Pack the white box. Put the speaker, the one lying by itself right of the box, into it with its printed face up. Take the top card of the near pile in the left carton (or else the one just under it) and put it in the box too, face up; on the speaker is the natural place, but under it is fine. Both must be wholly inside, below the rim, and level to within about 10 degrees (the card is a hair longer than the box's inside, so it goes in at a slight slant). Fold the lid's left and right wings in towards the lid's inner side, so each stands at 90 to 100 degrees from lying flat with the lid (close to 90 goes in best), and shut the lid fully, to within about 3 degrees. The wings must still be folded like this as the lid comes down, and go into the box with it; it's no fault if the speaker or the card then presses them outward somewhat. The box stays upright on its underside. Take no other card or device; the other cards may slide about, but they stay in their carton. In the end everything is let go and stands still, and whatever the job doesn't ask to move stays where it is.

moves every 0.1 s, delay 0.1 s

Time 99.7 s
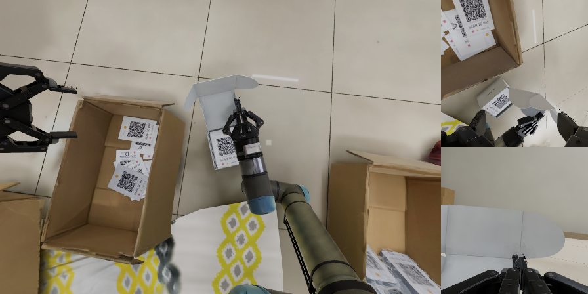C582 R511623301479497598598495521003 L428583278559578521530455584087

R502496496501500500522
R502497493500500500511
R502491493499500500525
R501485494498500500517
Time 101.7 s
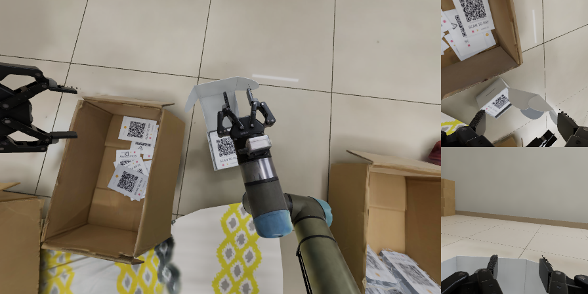C582 R508600298479510597598498522054 L428583278559578521530455584087

R497481501
R497482500497500499500
R498482501498500499506
R498482500497500499506
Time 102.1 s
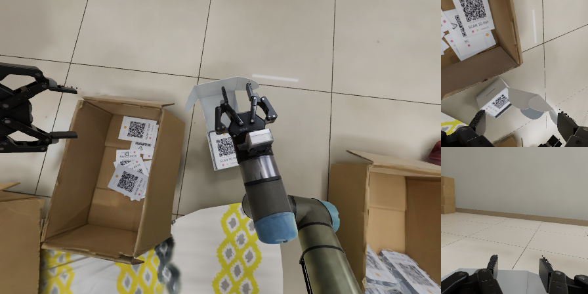C582 R507594298479514597598499522054 L428583278559578521530455584087

R497481500498500500505
R497481500498500500500
R497481501498500500500
R497481501497500500500
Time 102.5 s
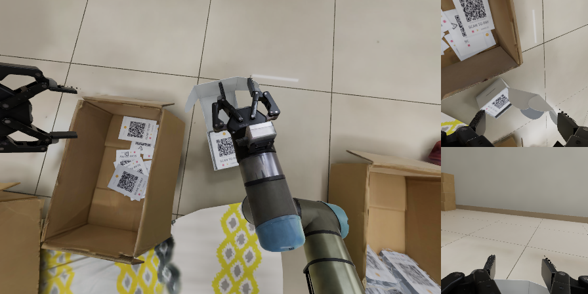C582 R506589299479517596598499522060 L428583278559578521530455584087

R497481500
R497482500498500500500
R499488500
R499493500
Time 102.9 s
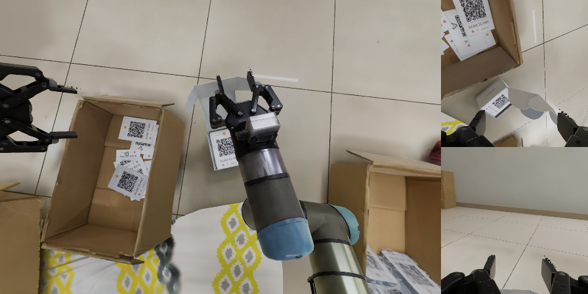C582 R505583299479521595598500522060 L428583278559578521530455584087

R500497499
R500498500
R500498500
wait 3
R500499501
R500501505498500500500
R501505511496500500500
R501510517493500500500
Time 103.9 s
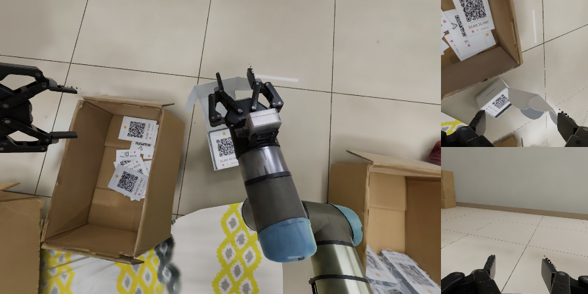C582 R505582300479522595598500522060 L428583278559578521530455584087

R501514522492501500500
R500517526490501500500
R499520530488501500500
R499523532486501499500
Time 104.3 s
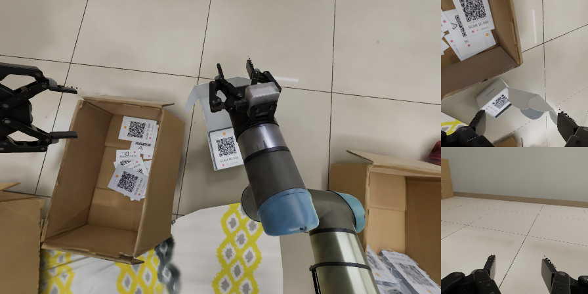C582 R505586308480531593598503521060 L428583278559578521530455584087

R498524532485501499500
R497527531484501499500
R496528530483501499500
R495530528481501498500
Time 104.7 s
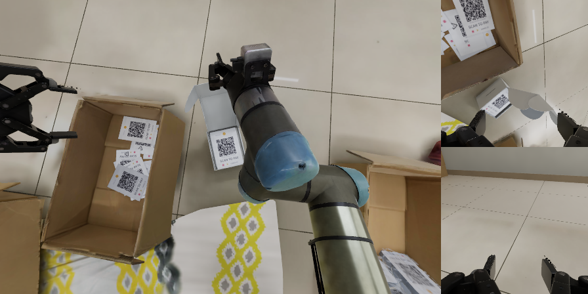C582 R505594319481548585598505519060 L428583278559578521530455584087

R495530525481501497500
R493530521480500497500
R492530516480500497500
R492529511479499496500
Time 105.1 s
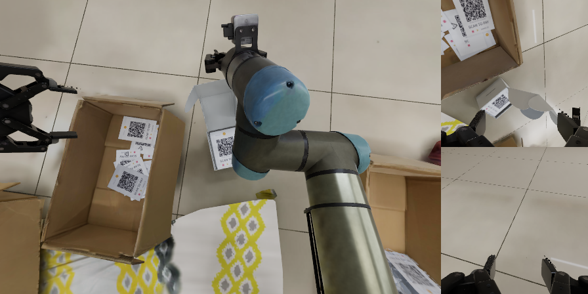C582 R503604328484568572598506517060 L428583278559578521530455584087

R492529506480499496500
R491527502480499495500
R491525498480499496500
R491522494480499495500
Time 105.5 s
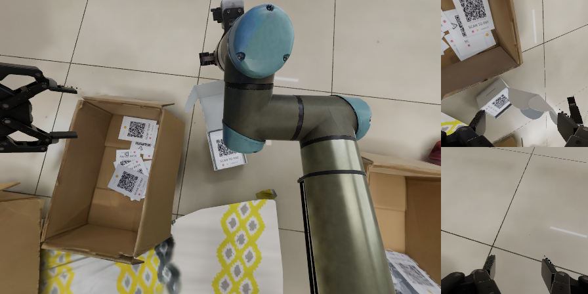C582 R499613330487584552599505516060 L428583278559578521530455584087

R492521489481498495500
R492519486482498495500
R493516484483498495500
R493513483484498496500
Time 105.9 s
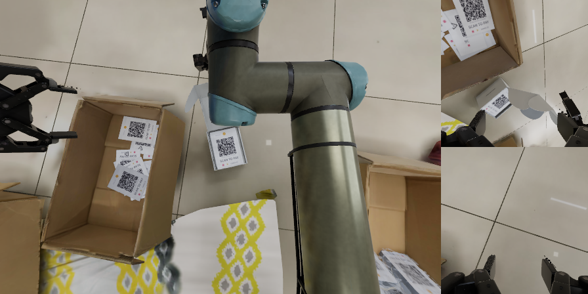C582 R497620326492595531598503517060 L428583278559578521530455584087

R494511481485498496500
R495509481487498496500
R496508483488498496500
R496507485490498497500
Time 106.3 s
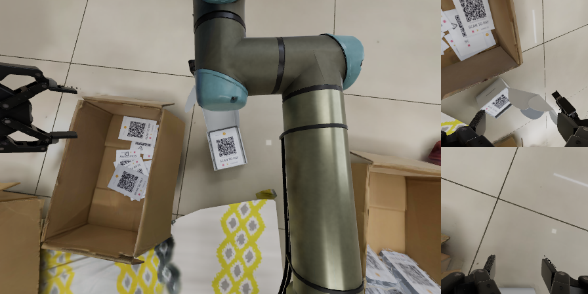C582 R494622319496599514598501519060 L428583278559578521530455584087

R498505487492498498500
R498504489494499498500
R499503494496499499500
R499504498
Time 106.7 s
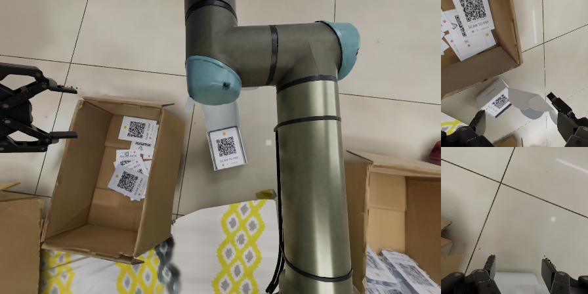C582 R494623315499600504598500521060 L428583278559578521530455584087

R500503499
R501503500
R501503500
hold
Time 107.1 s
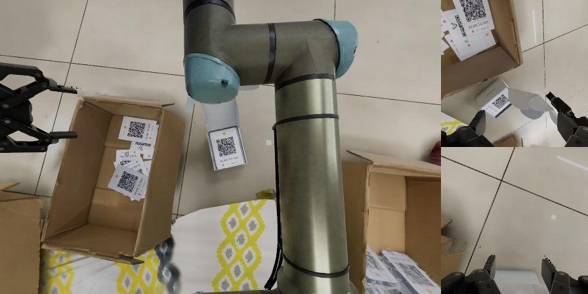C582 R493624315499600503598500522060 L428583278559578521530455584087

hold
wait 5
R501504495
R502509491499500499500
R502511488
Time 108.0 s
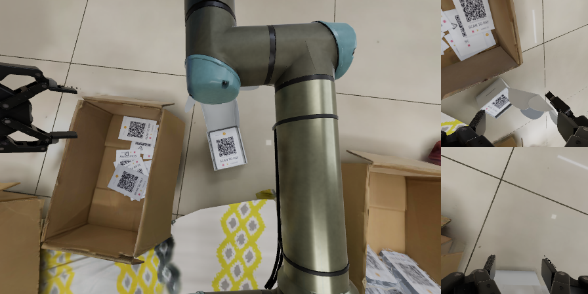C582 R494626314499600503598501522060 L428583278559578521530455584087

R502504493
R501504492499500500500
R502505491
R502508488498500500500
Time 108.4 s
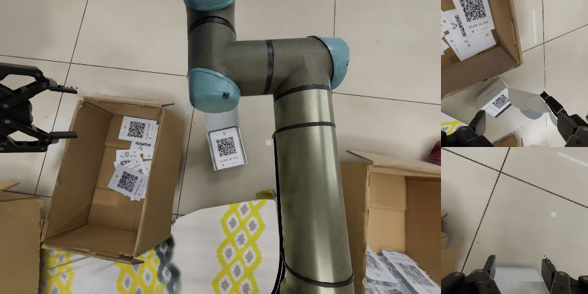C582 R494629311500600501598500522060 L428583278559578521530455584087

R503501487
R503495487
R503491486
R503491486
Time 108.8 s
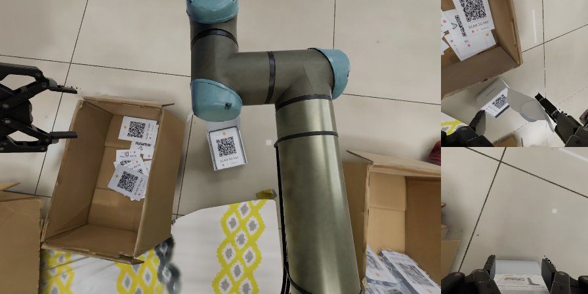C582 R495630306500600499598501522060 L428583278559578521530455584087

R503490485
R504490485
R502492490
R502494490
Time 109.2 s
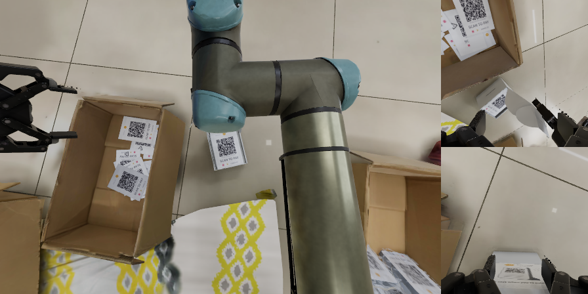C582 R497628301500600499598501522060 L428583278559578521530455584087

R502494488
R504493484
R503494489
R503495489
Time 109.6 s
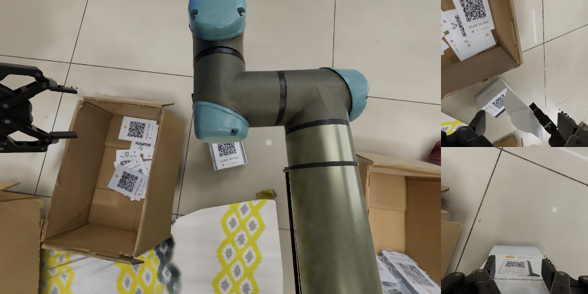C582 R498627296500600499598501522060 L428583278559578521530455584087

R502496488
R503495484
R502495490
R503496489
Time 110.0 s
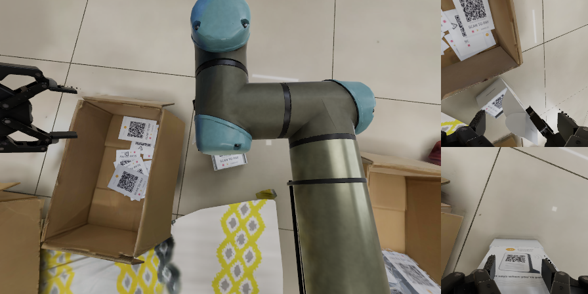C582 R498626292500600499598501522060 L428583278559578521530455584087

R503497488
R504498483
R502497490
R503498489
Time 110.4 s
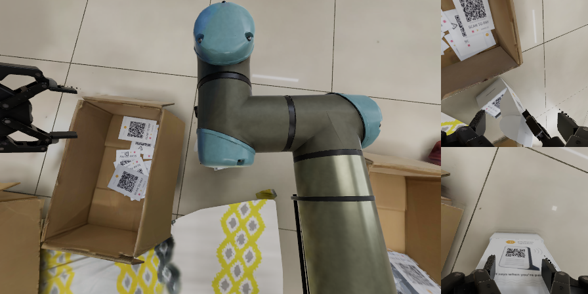C582 R499626287500600499598501522060 L428583278559578521530455584087

R503499488
R504500483
R502499490
R502500490
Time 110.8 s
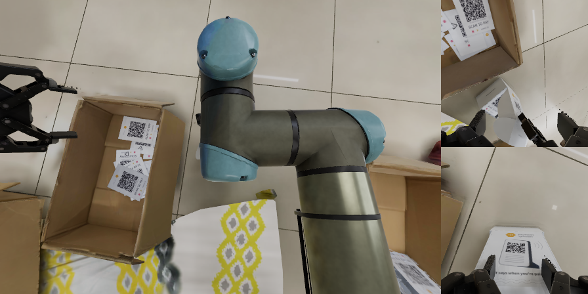C582 R500626283500600499598501522060 L428583278559578521530455584087

R503501489
R504502484
R503500489
R502501490
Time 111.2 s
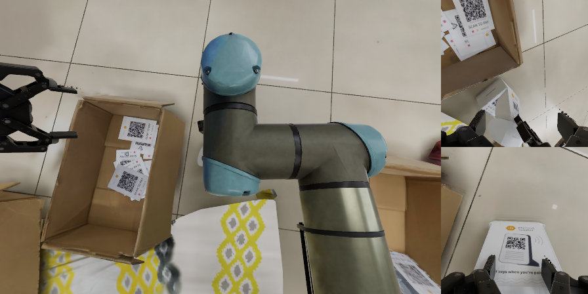C582 R502628279500600499598501522060 L428583278559578521530455584087

R502503489
R503505485
R502502490
R502502491
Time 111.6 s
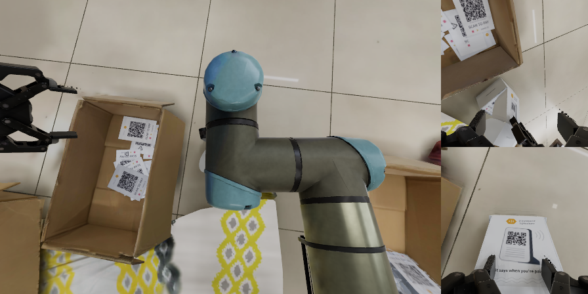C582 R502629274500600499598501522060 L428583278559578521530455584087

R502503491
R503505488
R503504490
R502504492
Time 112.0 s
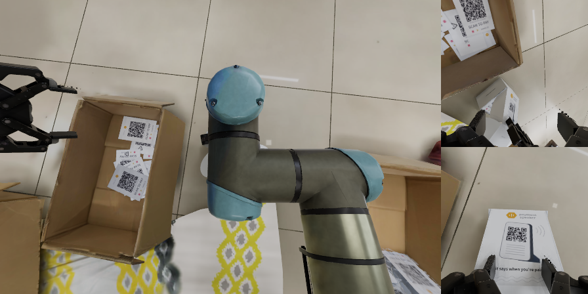C582 R503631271500600499598501522060 L428583278559578521530455584087

R502504493
R501504493
R502503494
R501503494
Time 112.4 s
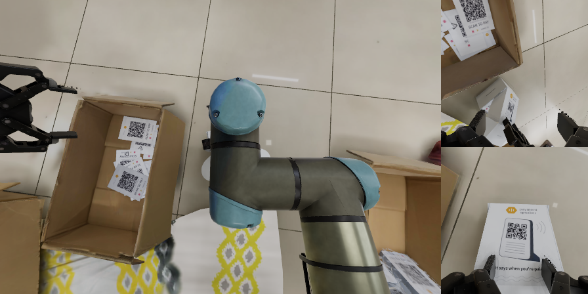C582 R504634268500600499598501522060 L428583278559578521530455584087

R502502495
R501501496
R501501497
R500501497
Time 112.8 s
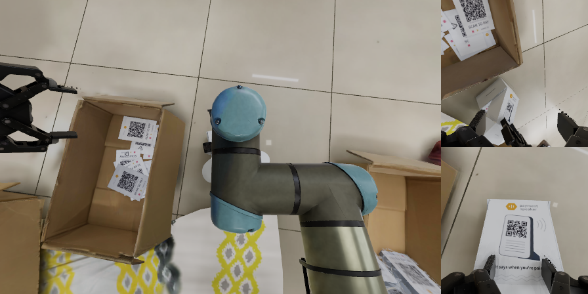C582 R504635267500600499598501522060 L428583278559578521530455584087

R501502497
R501501497
R501501498
R500500498
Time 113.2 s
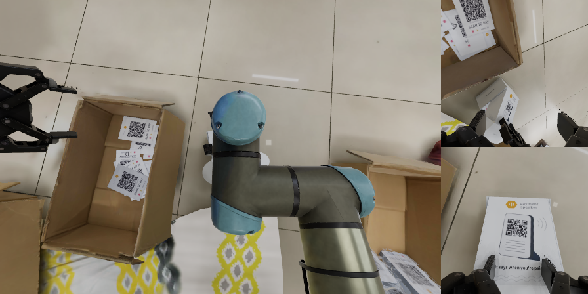C582 R504636265500600499598501522060 L428583278559578521530455584087

R500500498
R501500498
R501500498
R501500498
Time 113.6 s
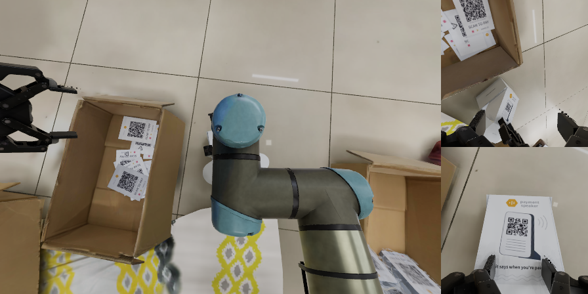C582 R504637265499600499598501522060 L428583278559578521530455584087

R500500498
R500500498
R501500498
R501500498
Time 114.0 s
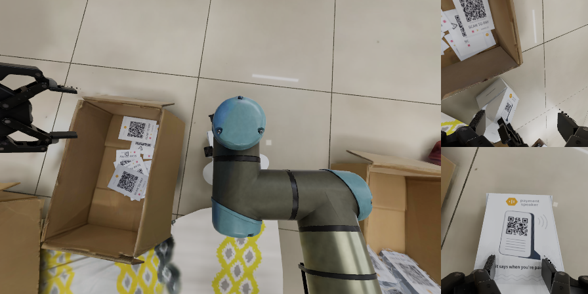C582 R505638264499600499598501522060 L428583278559578521530455584087

R501500499
R500500499
hold
hold
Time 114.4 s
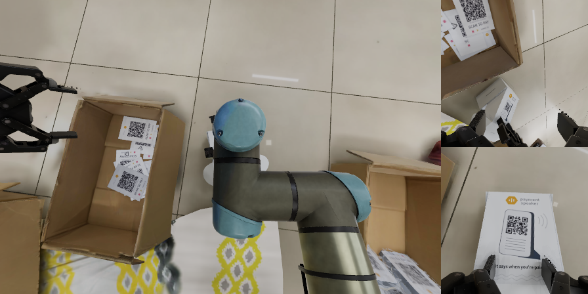C582 R505638264499600499598501522060 L428583278559578521530455584087

hold
hold
hold
hold
hold
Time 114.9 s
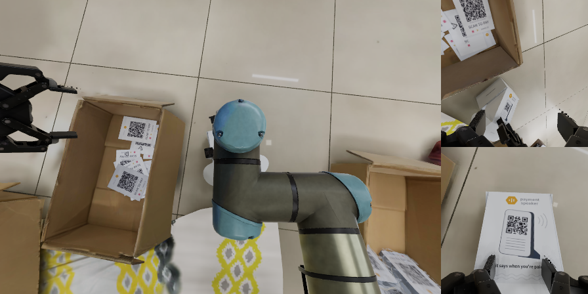C582 R505638264500600500598501522060 L428583278559578521530455584087

hold
R501505496
R502510493
R502513490
R502513492
R502514492
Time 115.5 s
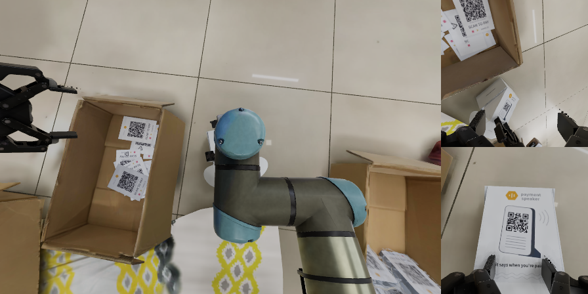C582 R505641261500600500598500522060 L428583278559578521530455584087

R502515493
R502514494
R502513495
R502512496
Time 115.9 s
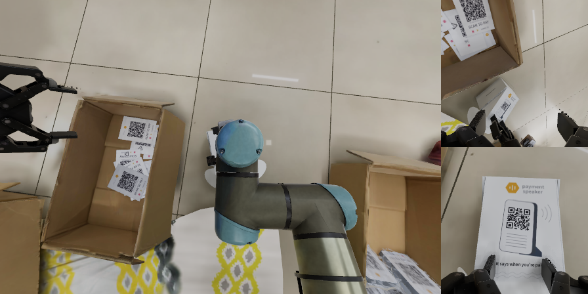C582 R506646259500600500598500522060 L428583278559578521530455584087

R501511496
R501511497
R501511498
R501511498
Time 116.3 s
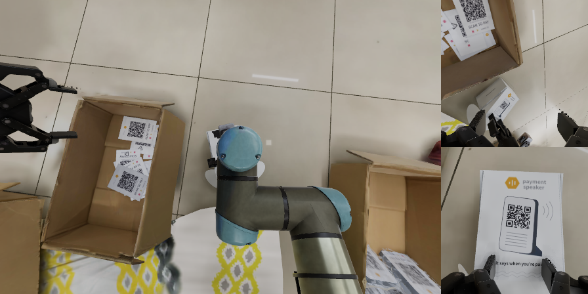C582 R506650257500600500598500522060 L428583278559578521530455584087

R501509499
R501509498
R501508499
R500507499
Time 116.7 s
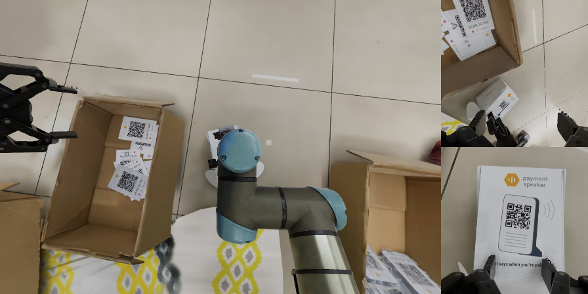C582 R506652257500600500598500522060 L428583278559578521530455584087

R500506499
R500506499
R500506499
R500506500
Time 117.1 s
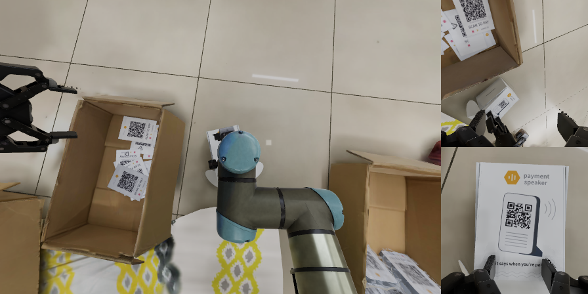C582 R506654257500600500598500522060 L428583278559578521530455584087

R500506499
R501505499
R501505499
R501504500
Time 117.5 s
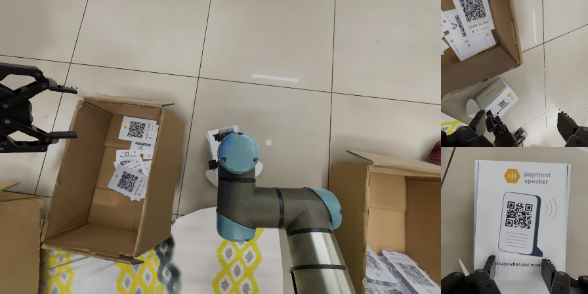C582 R506655256500600500598500522060 L428583278559578521530455584087

R500505500
R500504500
R500505500
R500505499
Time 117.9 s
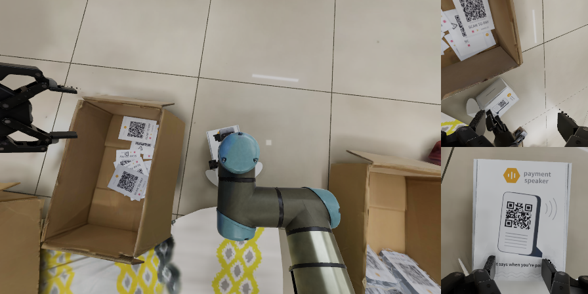C582 R506656256500600500598500522060 L428583278559578521530455584087

R500505499
R500505499
R500504500
R500504500
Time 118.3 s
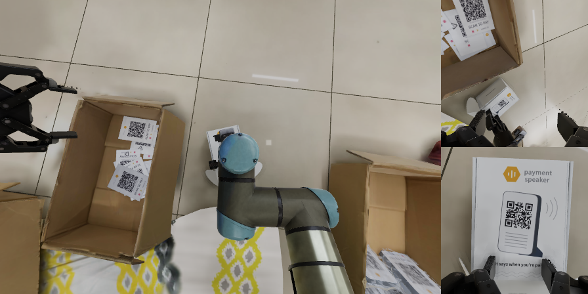C582 R506657256500600500598500522060 L428583278559578521530455584087

R500503500
R500502500
hold
hold
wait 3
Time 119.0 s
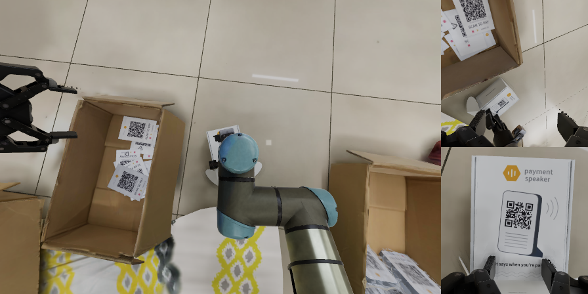C582 R506658256500600500598500522060 L428583278559578521530455584087

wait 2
R500494500
R500488500
R500487500
R501486501501500499505
R502485500501500499505
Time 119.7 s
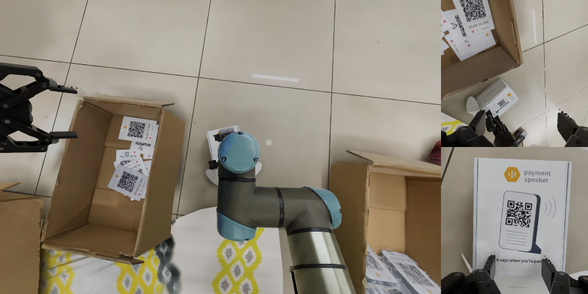C582 R506655256500600499598500522060 L428583278559578521530455584087

R502484500501500500505
R503485498502500501505
R505485497502500501505
R507484495503500500505
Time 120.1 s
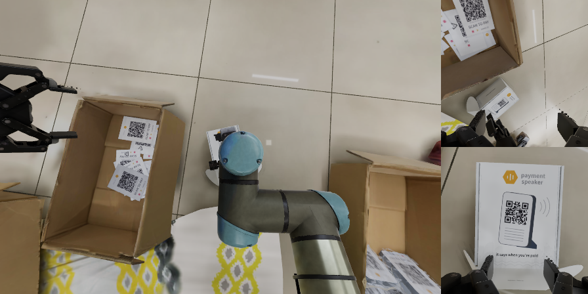C582 R507651256500600501598500521067 L428583278559578521530455584087

R506484495
R507485495502500500500
R507485495502500501506
R508485495503500501506
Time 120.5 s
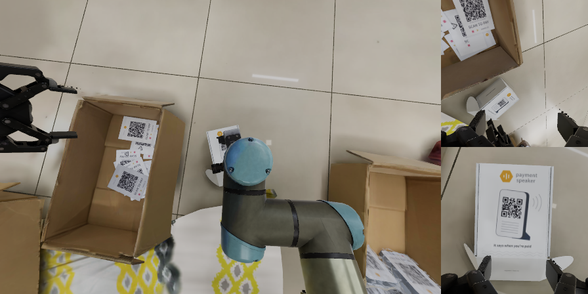C582 R510646254500600503598500521070 L428583278559578521530455584087

R508486494503500501505
R508485494503500501500
R508485494503500501500
R508485494503500501500
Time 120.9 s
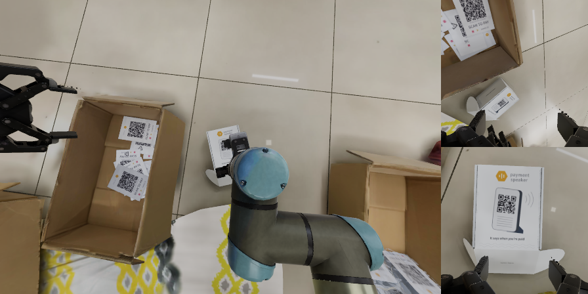C582 R512641252499600506598500521076 L428583278559578521530455584087

R508487494503500500500
R508486494503500500506
R507486494503500500506
R508485494503500501506
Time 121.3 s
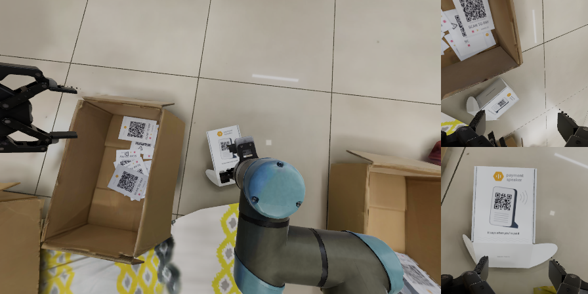C582 R515636250498600510598500521079 L428583278559578521530455584087

R508486494503500501500
R508486494
R508486494503500501500
R508486494
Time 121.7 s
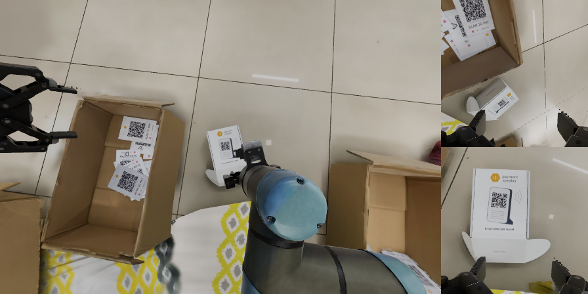C582 R518631248498599513598500521081 L428583278559578521530455584087

R508486494503500501506
R507486494503500500506
R508485494503500500505
R508485494503500501500
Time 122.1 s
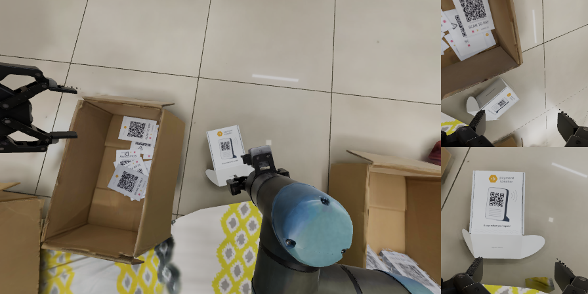C582 R521627245497599516598500521087 L428583278559578521530455584087

R508486494503500501500
R508486494503500501500
R508486494503500500500
R505491496
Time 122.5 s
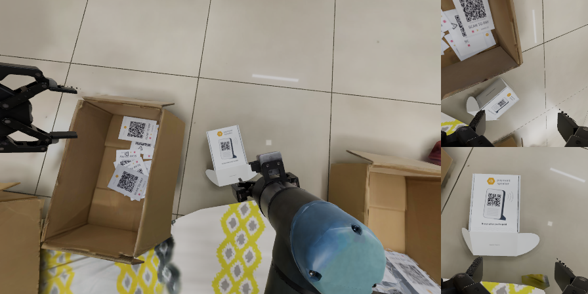C582 R524622243496598519598500521087 L428583278559578521530455584087

R502496498
hold
R500500499
R500499499
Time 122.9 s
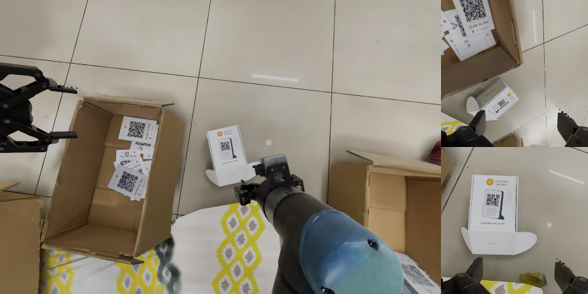C582 R525620243496598520598500521087 L428583278559578521530455584087

R500499500
hold
hold
hold
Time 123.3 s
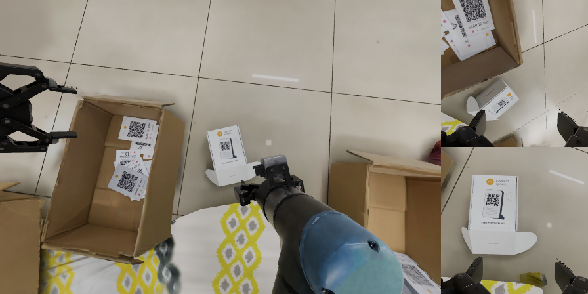C582 R525620243496598520598500521087 L428583278559578521530455584087

hold
hold
hold
hold
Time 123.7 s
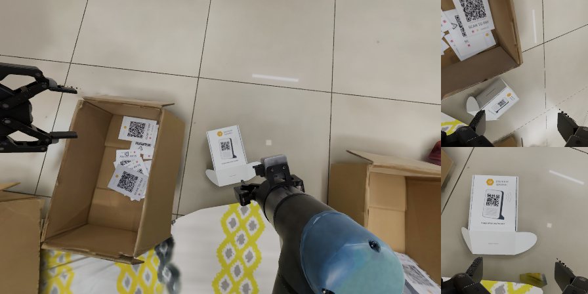C582 R525620243496598521598500521087 L428583278559578521530455584087

hold
hold
hold
hold
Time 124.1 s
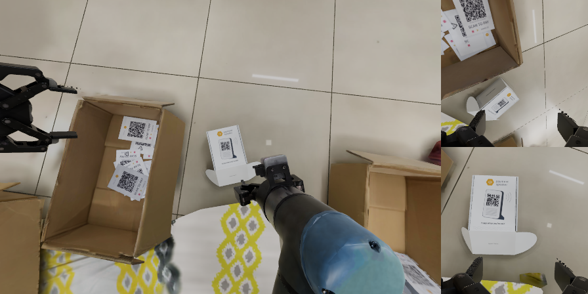C582 R525620243496598521598500521087 L428583278559578521530455584087

done
